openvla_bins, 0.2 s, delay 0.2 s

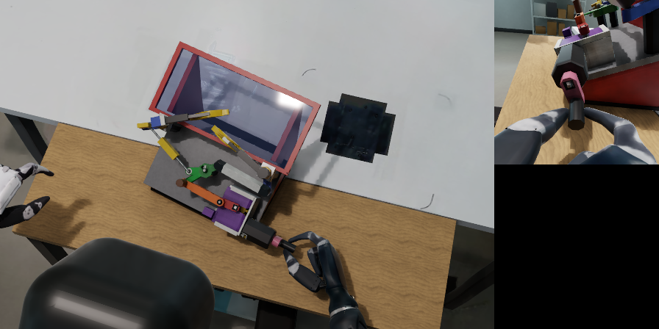R 76 154 1311, -84 -33 42, 46 -85 26, 14, tips 1 93 167, 1 131 180, -12 97 120, -32 101 120, -51 103 119. L -346 40 1192, 64 -3 77, 18 -97 -19, 36, tips -13 106 157, -14 164 162, 5 116 106, 20 117 104, 41 119 105. Camera 1315, 0 -41 -91

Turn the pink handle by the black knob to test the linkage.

129 125 126 128 128 128 0 128 128 128 128 128 128 128 128 128 128 128 128 128 128 128 128 128 128 128 128 128 113 128 128 128 128 128 128 128 128 128 128 128 128 128 128 128
